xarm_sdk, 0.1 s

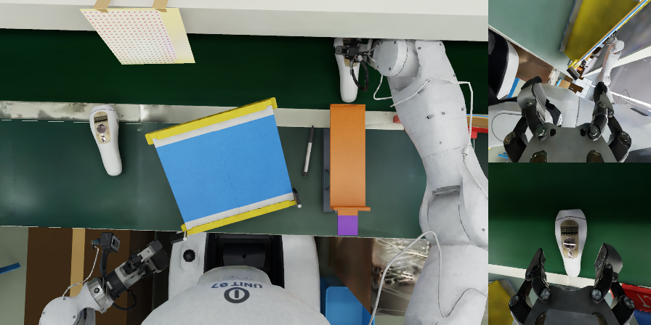R 610 -291 79, 39 13 -91, 2 -99 -14, 100. L 103 199 102, 55 -77 -33, 45 -6 89, 89. Camera 298 -12 962, 3 1 -100, 0 -100 -1
right.set_servo_cartesian([610.3, -290.9, 79.0, -171.4, -22.6, -2.2])
right.set_gripper_position(705)
left.set_servo_cartesian([103.4, 198.6, 101.6, 110.3, 18.2, 42.2])
left.set_gripper_position(632)

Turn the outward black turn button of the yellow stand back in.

right.set_servo_cartesian([610.3, -290.7, 79.2, -171.4, -22.7, -2.3])
right.set_gripper_position(708)
left.set_servo_cartesian([70.3, 162.1, 95.2, 116.1, 24.7, 43.0])
left.set_gripper_position(639)
